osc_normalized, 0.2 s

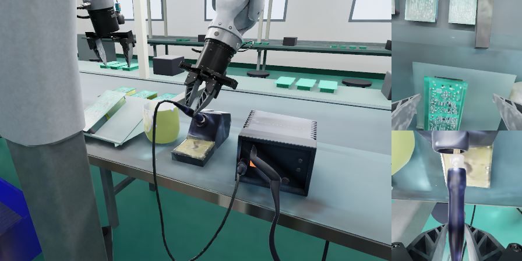R 183 -242 129, -46 21 -86, -11 -98 -18, 17. L 287 65 192, 21 2 -98, 10 -99 0, 80. Camera -305 -493 318, 82 41 -40, 44 -90 0

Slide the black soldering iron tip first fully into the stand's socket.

[0.038, -0.009, -0.025, -0.001, 0.001, 0.012, 1.00, 0.000, 0.000, 0.000, 0.000, 0.000, 0.000, -0.95]
